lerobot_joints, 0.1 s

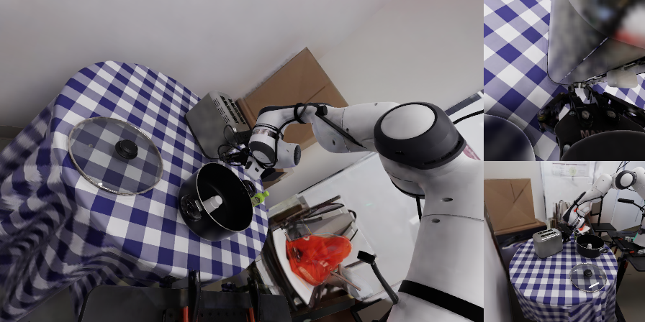R joints -9 51 5 -99 89 176 48, 696 -104 43, 53 10 -84, 54 -80 25, 28. Camera 69 424 512, 64 -62 -45, -14 -67 73
{"j1.pos": -8.7, "j2.pos": 50.6, "j3.pos": 5.2, "j4.pos": -99.1, "j5.pos": 88.9, "j6.pos": 176.2, "j7.pos": 48.1, "grip.pos": 32}

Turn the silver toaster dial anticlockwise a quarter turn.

{"j1.pos": -9.0, "j2.pos": 52.5, "j3.pos": 6.4, "j4.pos": -94.3, "j5.pos": 102.1, "j6.pos": 179.0, "j7.pos": 33.0, "grip.pos": 0}
